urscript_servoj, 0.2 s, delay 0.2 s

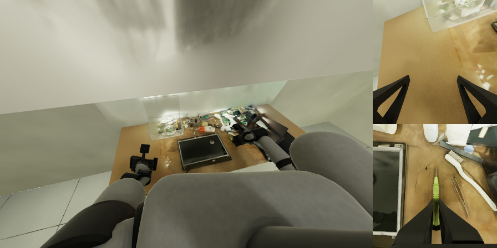R joints 7 42 -1 -108 24 60 -14, 484 -313 32, 41 12 -90, 25 -97 -1, 9. L joints 55 44 18 -149 27 41 16, 344 280 79, 72 14 -68, -1 -98 -21, 89. Torso joints 678. Base. Camera 64 61 672, 69 -3 -73, -3 -100 2
servoj([0.1218, 0.7291, -0.0215, -1.8923, 0.4256, 1.0464, -0.2410]) # right
rq_move(228) # right
servoj([0.9532, 0.7677, 0.3225, -2.6061, 0.4788, 0.7150, 0.2873]) # left
rq_move(3) # left
set_torso([0.678])
set_base([0.000, 0.000, 0.0000])

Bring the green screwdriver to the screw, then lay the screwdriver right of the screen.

servoj([0.1295, 0.7222, -0.0198, -1.8552, 0.4120, 1.0101, -0.2435]) # right
rq_move(245) # right
